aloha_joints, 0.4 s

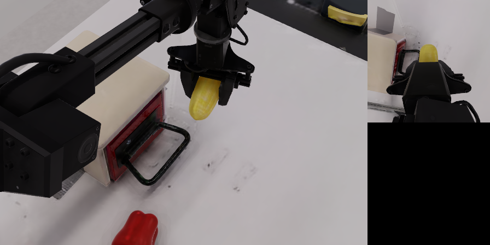R joints 5 23 -12 0 77 -16, 388 33 150, 2 -1 -100, 31 -95 1, 29. Camera 55 -185 615, 47 36 -80, 61 -79 0
[0.093, 0.400, -0.209, -0.003, 1.341, -0.285, 0.55]

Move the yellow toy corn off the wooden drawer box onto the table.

[-0.003, 0.606, -0.404, 0.006, 1.333, -0.368, 0.31]
